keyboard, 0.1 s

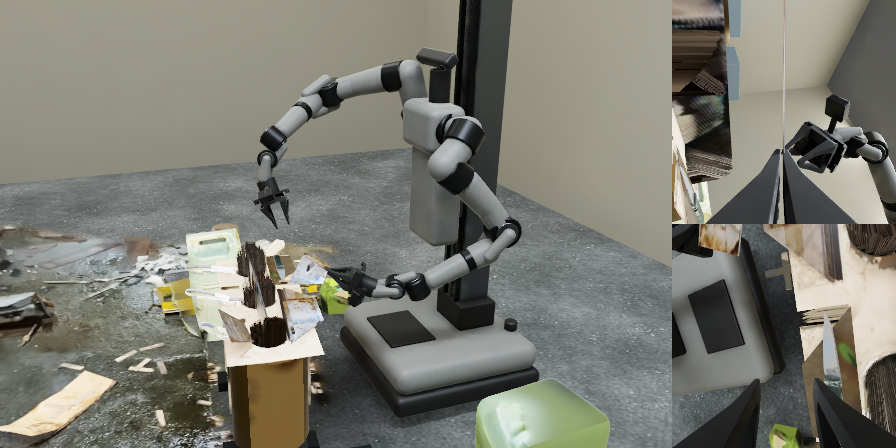R -159 676 1861, 35 90 -25, -94 35 -4, 34. L -19 765 1716, -93 -37 6, 37 -93 -6, 2. Camera 854, 0 34 94, 100 0 0

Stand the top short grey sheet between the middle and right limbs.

R> d1 r7 s11 k1 e2 l3 x1 L> a4 r9 w14 i1 e1 j4 x2
